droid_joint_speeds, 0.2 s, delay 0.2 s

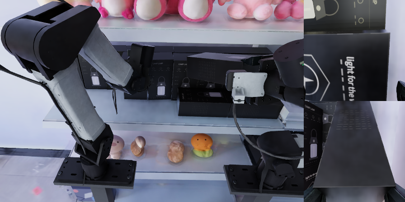R joints 86 11 35 -60 62 -56, 154 -156 248, 91 31 -28, 26 8 96, 65. L joints -27 78 24 34 -37 -98, 358 158 153, 94 19 -28, 29 -2 96, 98. Camera -315 60 499, 80 4 -59, 6 -100 0

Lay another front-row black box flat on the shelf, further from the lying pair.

[0.00, 0.00, 0.00, 0.00, 0.01, 0.00, 0.49, 0.01, 0.12, -0.04, -0.01, 0.05, -0.06, 0.00]
